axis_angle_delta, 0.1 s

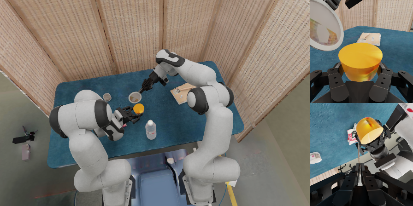R 549 71 214, -49 74 -46, -85 -26 46, 3. L 453 104 109, 56 -77 -30, -81 -59 0, 60. Camera -147 10 1235, 50 -2 -86, -6 -100 -1

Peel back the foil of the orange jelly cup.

right position: 0.5 -0.2 -0.5; rotation: -0.90 -0.03 -0.43 1.3; gripper: 0.1
left position: -0.1 -0.1 0.1; rotation: -0.15 -0.62 -0.77 0.2; gripper: 2.1
